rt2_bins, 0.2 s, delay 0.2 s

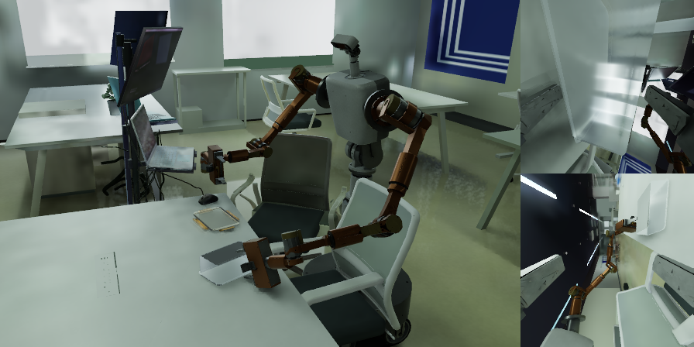R 563 -16 241, -3 100 2, -2 2 -100, 84. L 614 410 55, 31 -84 -45, 17 -41 89, 84. Camera 1032 1743 896, -32 -88 -34, -94 34 0

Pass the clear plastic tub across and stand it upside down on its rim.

0 128 128 128 128 128 128 0 124 138 160 128 129 128 0
